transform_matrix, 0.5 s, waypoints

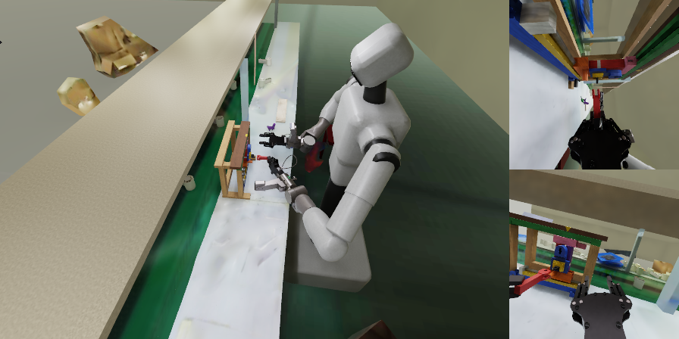R 413 -205 126, 98 16 14, 13 -96 23, 43. L 357 -66 107, 54 -84 -2, -1 -2 100, 15. Camera 303 798 906, 10 -70 -71, -99 -15 0
right matrix: -0.173 0.128 0.977 0.413 0.211 -0.964 0.164 -0.205 0.962 0.234 0.140 0.126; gripper: 0.043
left matrix: 0.840 -0.006 0.542 0.357 0.542 -0.023 -0.840 -0.066 0.018 1.000 -0.016 0.107; gripper: 0.015

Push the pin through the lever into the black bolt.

right matrix: -0.171 0.127 0.977 0.413 0.202 -0.966 0.161 -0.204 0.964 0.225 0.140 0.126; gripper: 0.044
left matrix: 0.840 -0.012 0.542 0.367 0.542 -0.011 -0.840 -0.074 0.016 1.000 -0.003 0.110; gripper: 0.000
